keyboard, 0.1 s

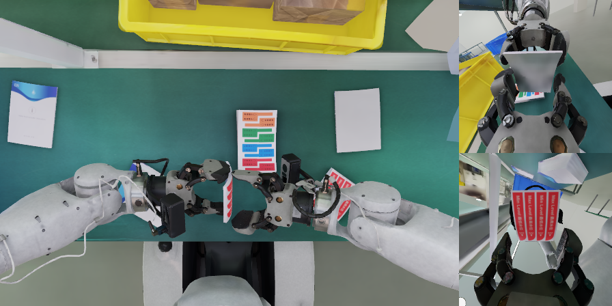R 10 700 -177, -96 26 8, 0 31 -95, 96. L -3 731 -169, 100 2 2, 1 32 -95, 75. Camera 876, 0 99 -13, 100 0 0

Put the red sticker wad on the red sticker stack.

R> d1 x12 L> x27
